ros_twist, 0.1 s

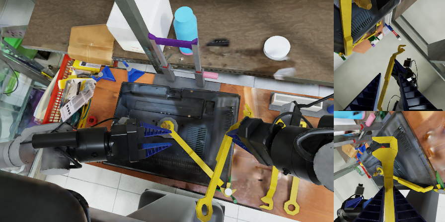R 269 -207 267, 25 56 -79, -49 -63 -60, 18. L 239 -46 270, 30 -90 -31, 75 2 66, 37. Camera 179 -173 854, 22 23 -95, 18 -96 -20

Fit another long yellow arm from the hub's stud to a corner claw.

right_twist: {linear: {x: -0.041, y: 0.051, z: -0.055}, angular: {x: 0.57, y: 0.24, z: -0.27}}
right_gripper: {position: 0.000}
left_twist: {linear: {x: 0.000, y: 0.000, z: 0.000}, angular: {x: 0.00, y: 0.00, z: 0.00}}
left_gripper: {position: 0.038}
